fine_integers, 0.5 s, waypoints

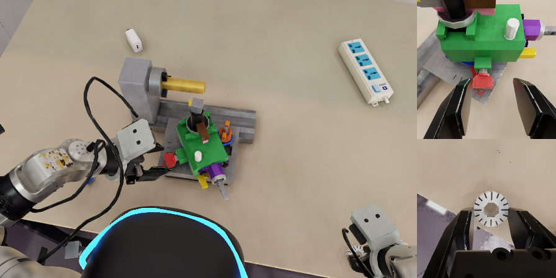R 219 -279 47, 20 14 -97, 60 -80 1, 35. L 275 119 118, 47 -60 -64, -79 -61 -1, 45. Camera 46 -38 710, 44 13 -89, 28 -96 0
21928,-27921,4654,-28923,-9694,-3607,3535,27484,11938,11792,22942,-11386,10762,4497

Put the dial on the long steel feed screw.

22006,-27928,4908,-28877,-9605,-3637,0,27486,11923,11772,22944,-11382,10748,4502
